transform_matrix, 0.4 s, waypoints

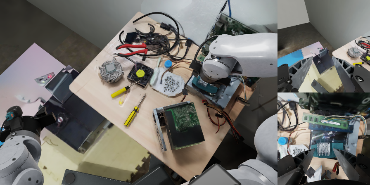R 263 -382 82, 6 -13 -99, -90 -43 0, 51. L 440 164 235, 73 -15 -67, -21 -98 0, 54. Camera 113 16 900, 29 -20 -94, -57 -82 0
right matrix: 0.424 -0.903 0.064 0.263 -0.894 -0.429 -0.133 -0.382 0.148 0.000 -0.989 0.082; gripper: 0.051
left matrix: 0.651 -0.208 0.730 0.440 -0.140 -0.978 -0.154 0.164 0.746 -0.002 -0.666 0.235; gripper: 0.054

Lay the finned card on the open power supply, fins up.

right matrix: 0.424 -0.904 0.063 0.263 -0.894 -0.428 -0.133 -0.382 0.147 0.000 -0.989 0.082; gripper: 0.011
left matrix: 0.649 -0.209 0.731 0.440 -0.140 -0.978 -0.155 0.164 0.748 -0.002 -0.664 0.236
